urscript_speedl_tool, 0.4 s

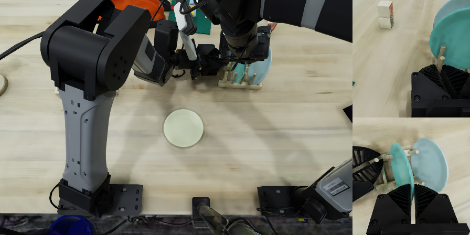R 182 416 326, 40 86 32, 91 -34 -23, 5. L 145 489 378, 96 22 16, 17 -3 -99, 6. Camera 530, -1 93 36, 100 1 0

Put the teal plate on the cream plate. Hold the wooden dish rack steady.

speedl(in_tool([0.012, 0.022, -0.051, -0.02, -0.01, -0.02]), a=5) # right
rq_move(255) # right
speedl(in_tool([0.002, -0.002, 0.002, 0.02, 0.01, -0.01]), a=5) # left
rq_move(255) # left
